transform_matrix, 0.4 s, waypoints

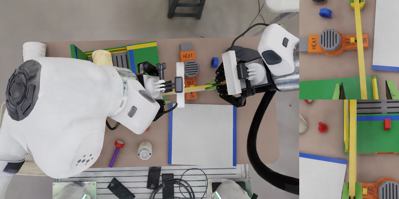R 512 -170 353, -7 54 -84, 99 13 1, 7. L 498 -42 358, 7 -55 -83, -99 -11 -1, 49. Camera 451 -5 845, 6 1 -100, -2 -100 -1
right matrix: -0.113 0.991 -0.067 0.512 0.834 0.131 0.536 -0.170 0.540 0.005 -0.842 0.353; gripper: 0.007
left matrix: 0.091 -0.993 0.069 0.498 -0.829 -0.114 -0.547 -0.042 0.551 -0.007 -0.834 0.358; gripper: 0.049

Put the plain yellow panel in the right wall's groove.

right matrix: -0.113 0.991 -0.067 0.512 0.834 0.131 0.535 -0.170 0.540 0.004 -0.842 0.353; gripper: 0.000
left matrix: 0.090 -0.994 0.069 0.500 -0.829 -0.113 -0.548 -0.046 0.552 -0.008 -0.834 0.352; gripper: 0.009
